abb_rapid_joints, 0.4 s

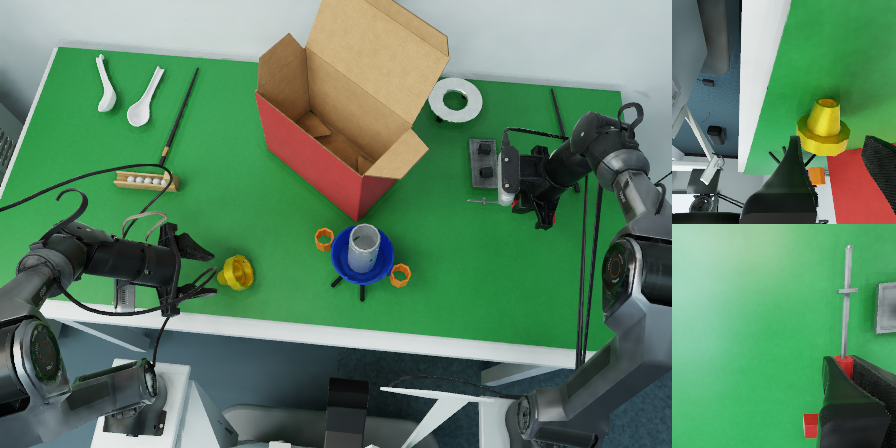R joints -5 109 -74 11 61 -99, 355 -300 64, 1 16 -99, 100 -2 0, 13. L joints 20 80 -26 -48 56 -50, 188 224 70, 13 -60 -79, 98 22 0, 53. Camera -30 1 861, 38 2 -93, 7 -100 0
T_ROB_R: MoveAbsJ [-5.0,109.0,-74.3,10.9,60.6,-99.3], vmax, fine, tool0;
T_ROB_R: g_MoveTo 13.5;
T_ROB_L: MoveAbsJ [20.4,80.0,-25.6,-48.2,56.3,-50.2], vmax, fine, tool0;
T_ROB_L: g_MoveTo 53.4;

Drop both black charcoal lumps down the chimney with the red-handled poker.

T_ROB_R: MoveAbsJ [-6.3,110.9,-80.7,9.8,63.5,-100.4], vmax, fine, tool0;
T_ROB_R: g_MoveTo 0.0;
T_ROB_L: g_MoveTo 53.6;
